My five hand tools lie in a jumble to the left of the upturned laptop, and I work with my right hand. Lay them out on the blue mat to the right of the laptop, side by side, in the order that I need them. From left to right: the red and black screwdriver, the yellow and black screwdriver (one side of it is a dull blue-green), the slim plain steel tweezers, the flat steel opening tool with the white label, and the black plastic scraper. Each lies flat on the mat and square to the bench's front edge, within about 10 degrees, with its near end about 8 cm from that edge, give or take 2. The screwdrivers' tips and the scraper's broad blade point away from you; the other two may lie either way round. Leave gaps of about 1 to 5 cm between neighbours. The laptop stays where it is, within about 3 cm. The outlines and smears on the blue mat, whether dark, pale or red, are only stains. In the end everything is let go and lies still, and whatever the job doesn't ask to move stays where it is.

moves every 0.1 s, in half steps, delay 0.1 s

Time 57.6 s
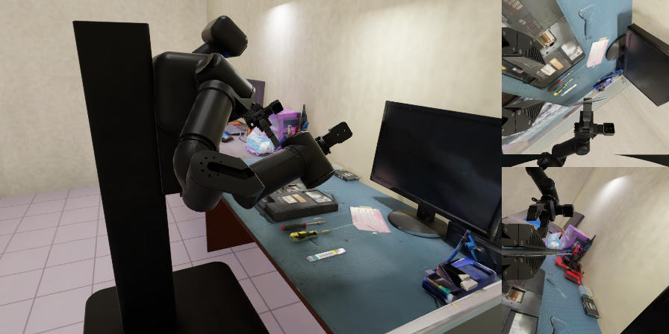C519 R549577512511521597555580477011e479562395 L524583557530541414455427449058e431525638

R499526452476506496490e473478488 L483520539522502503500
R501526452476508498490 L483520539522502503500
R502532444472510498490 L477528549528502506500
R499526452478508499490 L483520539522502503500
R499526452476506498490 L483520539522502503500
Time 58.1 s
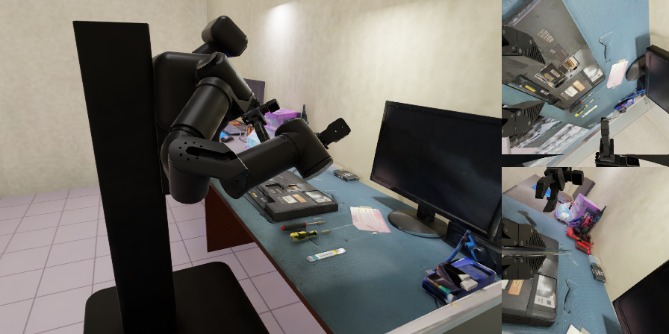C519 R550585499518542589554571455011e474555391 L517590568526560424457437435058e426525638

R500534442470508498490 L477528547528502506500
R499526454476506496490 L483520539522502503500
R497526454478506499490 L483520539522502503500
R500532442472508498490 L477528547528502506500
R499526454476506498490 L481520539522502505500
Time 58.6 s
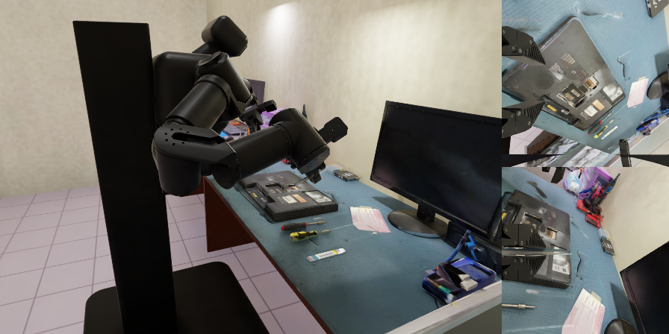C519 R550594484525562574552556436011e470550389 L511598578520577439458451424058e424524637

R499526456476506498490 L481520539522502505500
R500532444472508498490 L477528549528504506500
R497526454478506499490 L481522537522504503500
R497526454476506496490 L483522537522502503500
R500534444470508496490 L477528547528502506500
